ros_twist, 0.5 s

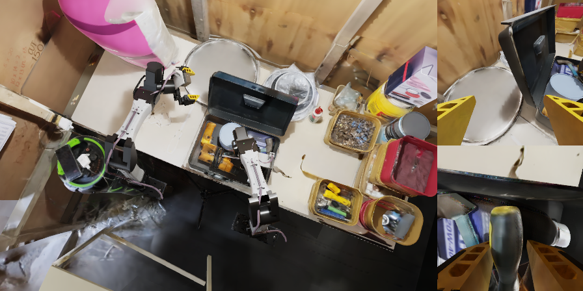R 271 -160 100, 4 -34 -94, -98 -19 3, 41. L 455 191 238, 53 -78 -34, -83 -56 0, 93. Camera 57 -75 1419, 17 7 -98, 37 -93 0

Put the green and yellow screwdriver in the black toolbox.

right_twist: {linear: {x: 0.003, y: 0.006, z: 0.011}, angular: {x: 0.00, y: 0.00, z: -0.01}}
right_gripper: {position: 0.041}
left_twist: {linear: {x: 0.000, y: 0.000, z: 0.000}, angular: {x: 0.00, y: 0.00, z: 0.00}}
left_gripper: {position: 0.094}
